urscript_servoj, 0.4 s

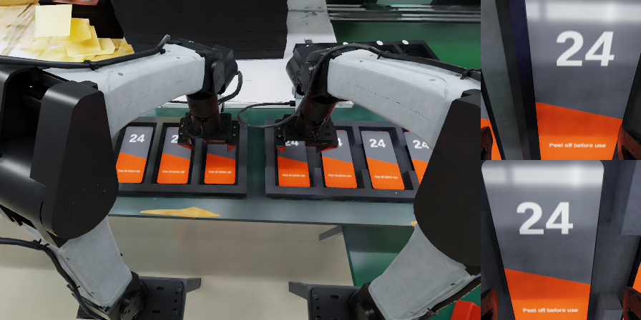R joints 18 112 82 -61 0 16, 338 -120 62, -2 0 -100, 3 -100 0, 85. L joints -21 115 85 -64 0 -23, 335 97 61, -5 2 -100, 2 -100 -2, 85. Camera 59 8 561, 43 3 -90, 4 -100 -1
servoj([0.3095, 1.9553, 1.4238, -1.0623, -0.0086, 0.2862]) # right
rq_move(33) # right
servoj([-0.3731, 2.0013, 1.4922, -1.1148, 0.0031, -0.3986]) # left
rq_move(34) # left

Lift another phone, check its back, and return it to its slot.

servoj([0.0255, 1.8741, 1.3273, -1.0310, 0.0021, 0.0129]) # right
rq_move(20) # right
servoj([-0.1110, 1.8728, 1.3372, -1.0561, -0.0004, -0.1370]) # left
rq_move(39) # left
